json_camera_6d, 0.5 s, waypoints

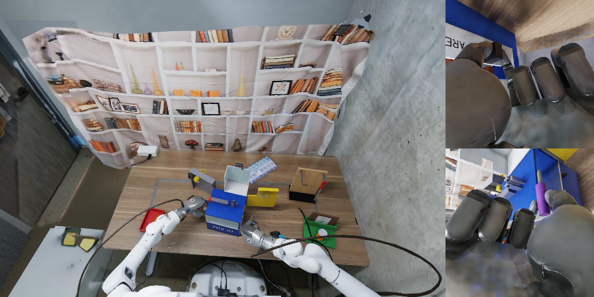R 134 370 1122, 8 -35 93, 99 15 -3, 13, tips -50 -145 235, -49 -167 234, -21 -135 138, -1 -137 134, 13 -143 127. L -89 365 1362, 45 54 71, 19 -84 51, 9, tips -58 156 213, -59 176 214, -33 154 123, -15 157 118, 1 164 112. Camera 1343, -1 -64 -77
{"right": {"position": [0.134, 0.370, 1.122], "rotation": [0.124, -0.925, -0.358, 0.989, 0.146, -0.033], "gripper": 0.013, "thumb": [-0.050, -0.145, 0.235], "index": [-0.049, -0.167, 0.234], "middle": [-0.021, -0.135, 0.138], "ring": [-0.001, -0.137, 0.134], "little": [0.013, -0.143, 0.127]}, "left": {"position": [-0.089, 0.365, 1.362], "rotation": [-0.873, 0.097, 0.477, 0.187, -0.837, 0.513], "gripper": 0.009, "thumb": [-0.058, 0.156, 0.213], "index": [-0.059, 0.176, 0.214], "middle": [-0.033, 0.154, 0.123], "ring": [-0.015, 0.157, 0.118], "little": [0.001, 0.164, 0.112]}}

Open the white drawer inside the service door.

{"right": {"position": [0.134, 0.370, 1.122], "rotation": [0.115, -0.927, -0.358, 0.990, 0.136, -0.032], "gripper": 0.000, "thumb": [-0.050, -0.145, 0.235], "index": [-0.049, -0.167, 0.234], "middle": [-0.021, -0.135, 0.138], "ring": [-0.001, -0.137, 0.134], "little": [0.013, -0.143, 0.127]}, "left": {"position": [-0.125, 0.356, 1.368], "rotation": [-0.873, 0.098, 0.479, 0.188, -0.837, 0.513], "gripper": 0.000, "thumb": [-0.058, 0.156, 0.213], "index": [-0.059, 0.176, 0.214], "middle": [-0.033, 0.154, 0.123], "ring": [-0.015, 0.157, 0.118], "little": [0.001, 0.164, 0.112]}}
